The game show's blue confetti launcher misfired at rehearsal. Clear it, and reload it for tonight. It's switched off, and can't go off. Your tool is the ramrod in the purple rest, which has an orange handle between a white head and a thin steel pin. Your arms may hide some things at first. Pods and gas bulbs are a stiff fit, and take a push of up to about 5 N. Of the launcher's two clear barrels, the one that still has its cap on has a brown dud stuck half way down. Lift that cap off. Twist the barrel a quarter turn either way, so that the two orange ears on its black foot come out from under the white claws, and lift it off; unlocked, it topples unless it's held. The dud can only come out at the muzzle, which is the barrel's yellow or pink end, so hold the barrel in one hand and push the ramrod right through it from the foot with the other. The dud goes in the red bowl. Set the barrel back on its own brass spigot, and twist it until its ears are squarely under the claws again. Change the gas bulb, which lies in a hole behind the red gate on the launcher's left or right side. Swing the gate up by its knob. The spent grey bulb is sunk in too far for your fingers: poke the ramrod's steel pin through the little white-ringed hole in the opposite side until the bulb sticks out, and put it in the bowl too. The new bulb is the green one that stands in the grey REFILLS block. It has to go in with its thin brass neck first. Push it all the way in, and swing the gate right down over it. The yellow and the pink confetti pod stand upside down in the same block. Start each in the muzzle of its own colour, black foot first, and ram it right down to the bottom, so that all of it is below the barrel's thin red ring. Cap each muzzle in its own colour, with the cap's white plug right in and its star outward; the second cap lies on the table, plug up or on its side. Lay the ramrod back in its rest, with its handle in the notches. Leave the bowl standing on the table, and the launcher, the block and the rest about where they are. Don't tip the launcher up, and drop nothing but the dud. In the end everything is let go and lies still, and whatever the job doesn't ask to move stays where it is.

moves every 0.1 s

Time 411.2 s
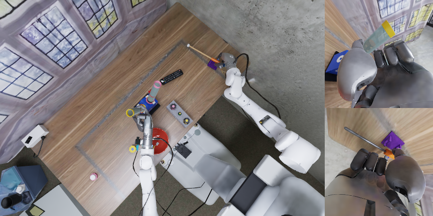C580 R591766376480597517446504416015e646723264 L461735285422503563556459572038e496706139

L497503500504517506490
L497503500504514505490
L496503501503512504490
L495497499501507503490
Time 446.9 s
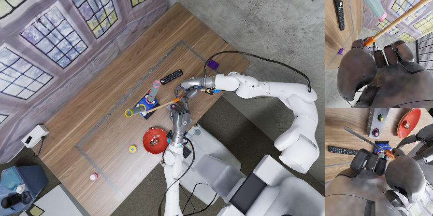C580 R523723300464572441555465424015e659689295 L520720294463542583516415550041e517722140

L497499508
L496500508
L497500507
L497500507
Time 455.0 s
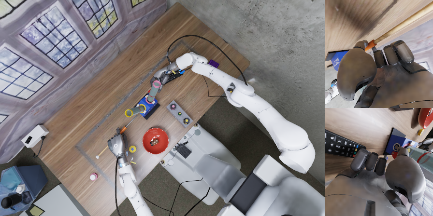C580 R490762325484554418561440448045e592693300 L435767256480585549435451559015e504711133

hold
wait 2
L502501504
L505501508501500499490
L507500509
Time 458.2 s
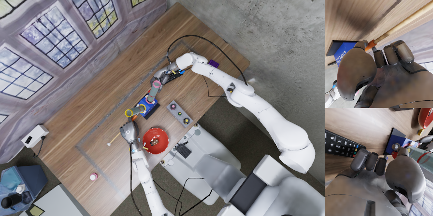C580 R490762325484554418561440448045e592693300 L451768275481585549434451558015e510718141

L506499506
L506499506
L507499507
L507499507
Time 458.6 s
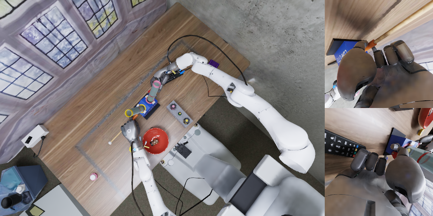C580 R490762325484554418561440448045e592693300 L453768277481585549434451558015e510719142

L505499504
L503499502
L502499501
L502499501
L502499501
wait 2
R498501497502498497500
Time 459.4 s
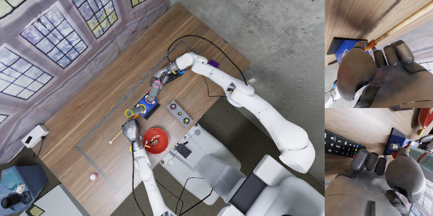C580 R491763325485555418560439448045e592693300 L454767278481585549435451558015e510719143

R496502494504495495500
R493503487503495497500
R493506483502497498500
R497513481
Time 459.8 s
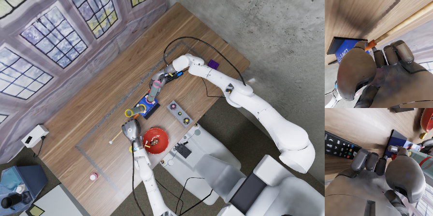C580 R489765320491559420560439448045e591693299 L454767278481585550435451558015e510719143

R498515479
R499509487500499500460
R501504495500499500460
R500500500500500501480
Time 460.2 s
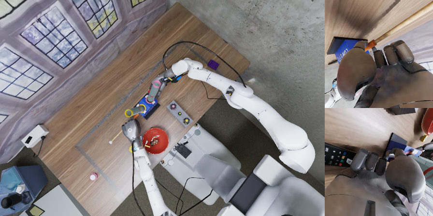C580 R488768316492559420560439449018e593696298 L454767278481585550435451558015e510719143

R500499500500500500485
R500499500500500500485
R500499500500500500485
R505498506
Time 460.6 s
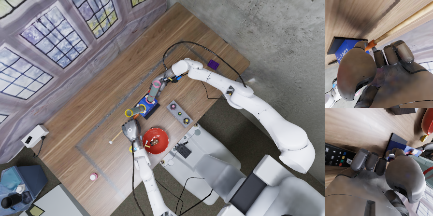C580 R489768316492559420560439449018e593696298 L454767278481585550435451558015e510719143

R510498511
R512497514
R511496514
R508496511
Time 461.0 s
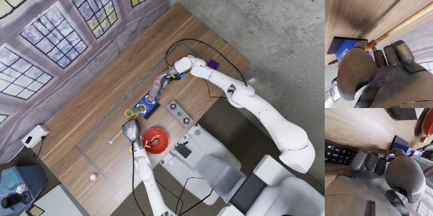C580 R493768321492559420560439449018e594695299 L454767278481585550435451558015e510719143

R507497510
R504497507
R503497506
R502497506
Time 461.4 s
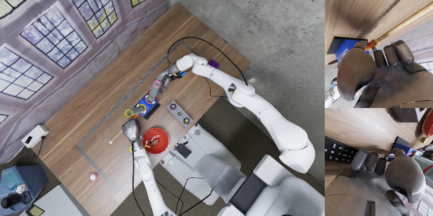C580 R495768323492559420560439449018e594694300 L454767278481585550435451558015e510719143

R502497505
R502497504
R502497504
R502497505
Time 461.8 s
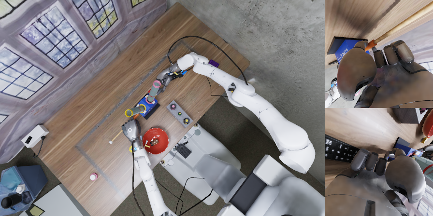C580 R497768325492559420560439449018e593693300 L454767278481585550435451558015e510719143

R502497505
R500497502
R499498501
R498497500
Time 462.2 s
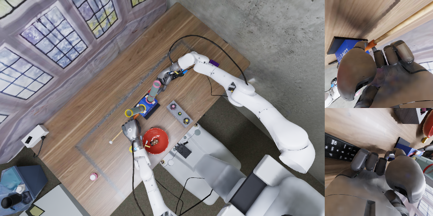C580 R497768326492559420560439449018e593692300 L454767278481585550435451558015e510719143

R498497499
R498498499
R499498500
hold
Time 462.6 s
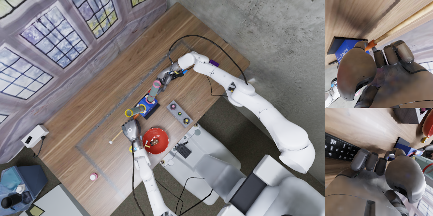C580 R497767326492559420560439449018e593692300 L454767278481585550435451558015e510719143

hold
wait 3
R507488502502498501490 L493500493
R514476505503496501490 L486500485
R519470507504495501490 L482501481
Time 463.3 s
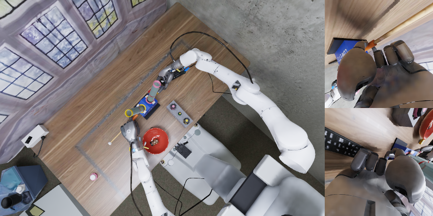C580 R501761328494561421562441449018e599692303 L452767275482585550435451558015e509718142

R518470505504494501490 L482502481
R519470505504494501490 L485502483
R512481503503496500490 L489502488
R513480502504496500490 L489502488
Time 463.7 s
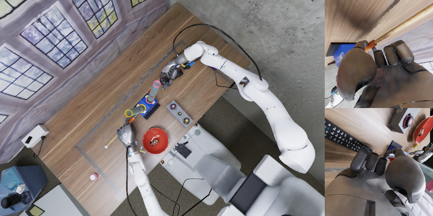C580 R506751330498564423566443451018e607690306 L448767271481585550435451558015e508716139

R516475499505493501490 L488501486
R519468501506493501490 L485501483
R512479500503495501490e516486508 L489502487
R511481493505493501490e518485508 L489502487
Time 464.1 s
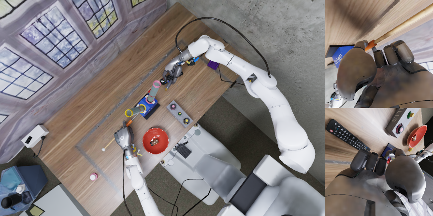C580 R512740329504569428571447454018e615686309 L444767267481585550435451558015e506715137

R514480487508490500490 L487502485
R510480487506492501490 L488502486
R506483484506492501490 L488502487
R507486479507491501490 L489501486
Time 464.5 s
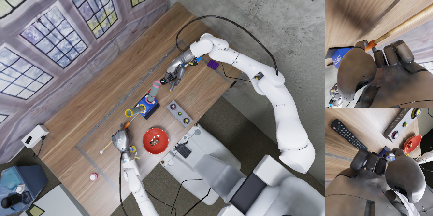C580 R516733325510575434576452457018e620682311 L441767263482585550435451558015e505714136

R505488473507490501490e516488504 L487501485
R503492472507491501490e514487504 L488501487
R502495471507491501490 L491502489
R500495470507491501490 L491501490
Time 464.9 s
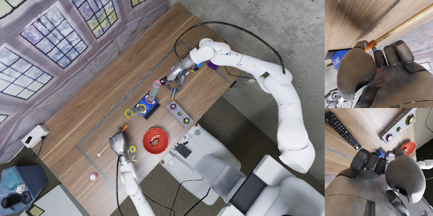C580 R517729313517581444583458464018e625678312 L437767259482585550435451558015e504712134

R499498470507491501490 L492500491
R498500469506491501490 L492500492
R497502469505492501490 L493499494
R497503469505492500490e499496502 L493499494
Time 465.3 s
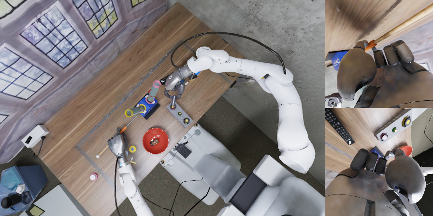C580 R516728303521586453587461469018e626678312 L435768256482585550435452558015e504711134

R495505469505492500490e497496502 L494498496
R494506471506493501490 L495498498
R492507472505493501490 L497497499
R492508470504493501490 L497497499
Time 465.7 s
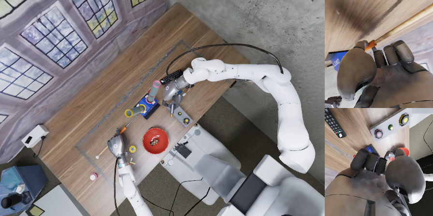C580 R514731290525589462590464476018e623678312 L435768256482585549435452558015e503711134

R491510472504494501490 L497497500
R491512473504495501490 L497497499
R490514473503495501490 L498498500
R490515474503495501490 L498498500
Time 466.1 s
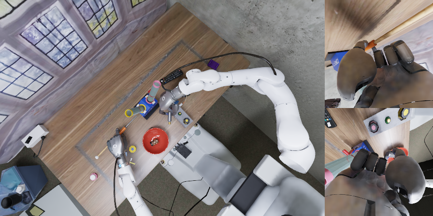C580 R510735280526591469592467481018e618681311 L434768255481585549435452558015e503711133

R490516475503496500490
R489517476502497500490
R489517476502497500490
R489518477502496500490
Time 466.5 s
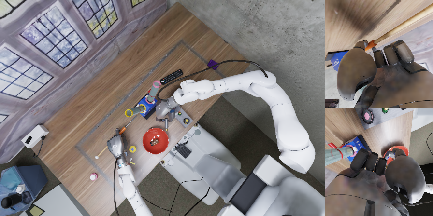C580 R505741271527593474593468484018e612685309 L434768255481585550435452558015e503711133

R489518476502496500490
R489518477502497500490
R489517479502497500490
R490516480502497500490
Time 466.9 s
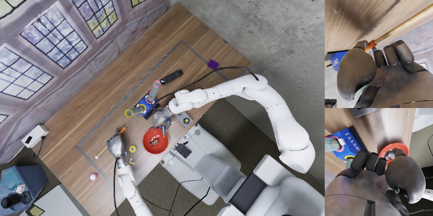C580 R501747262528593478594468488018e606689307 L434767255481585550435451558015e503711134

R491514484502498500490
R492512486501498501490
R495507493
R497507494501499500490
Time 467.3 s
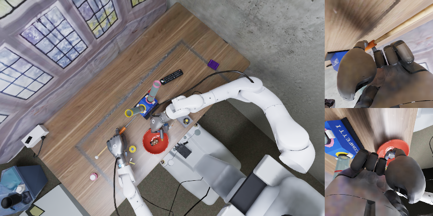C580 R498751257528594480595469489018e602691305 L434767255481585550435451558015e503711134

R496508493
R497506493
R497505496501499500490
R497505497
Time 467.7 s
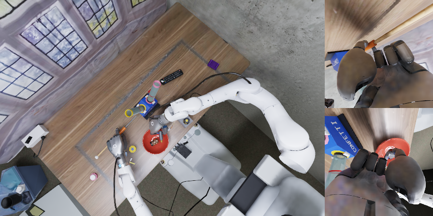C580 R497753255529594481595469490018e600692304 L434767255481585550435451558015e503711134

R498504496
R497504497
R497505496
R497505496501499500490
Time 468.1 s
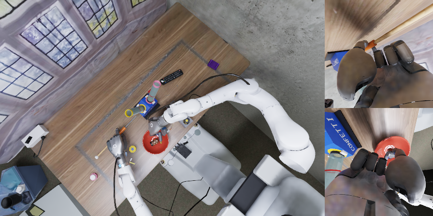C580 R496754253529594482595469491018e599692303 L434767255481585550435451558015e503711134

R497505496
R498504498
hold
hold
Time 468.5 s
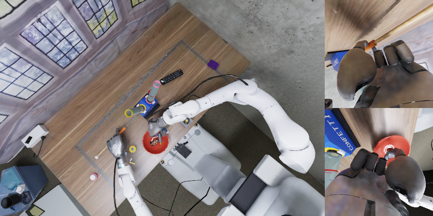C580 R496755252529594483595469491018e598693302 L434767255481585550435451558015e503711134

hold
hold
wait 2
R500508500
R500516500
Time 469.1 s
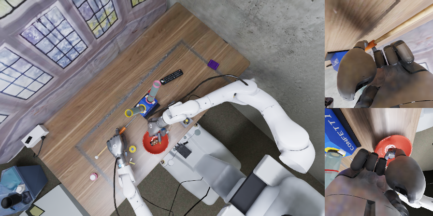C580 R495756252528594483595470491018e598693302 L434767255481585550435451558015e503711134

R502520499
R503520499
R502512499
R502510499
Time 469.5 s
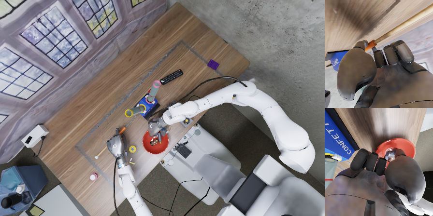C580 R495762252529594483595470491018e598695301 L434767255481585550435451558015e503711134

R500510498
R501509498
R502508499
R501507499
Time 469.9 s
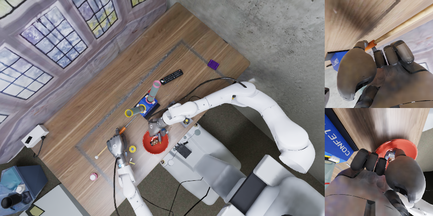C580 R495765252529594483595470491018e598696300 L434767255481585550435451558015e503711134

R501507499
R502507498
R501507499
R501507499
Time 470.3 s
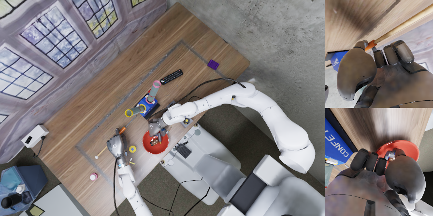C580 R495767252529594483595470491018e598696300 L434767255481585550435451558015e503711134

R501507499
R501504499
R502502499
R501501498
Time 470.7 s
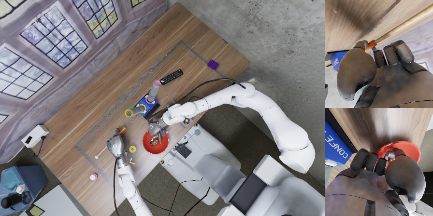C580 R495769252529594483595469491018e598697300 L434767255481585550435451558015e503711133

R501501498
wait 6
R500500500500500500521 L493490492499501500490
R500500500500500500521 L487479484498502500490
R500500500500500500515 L483469480497503502490
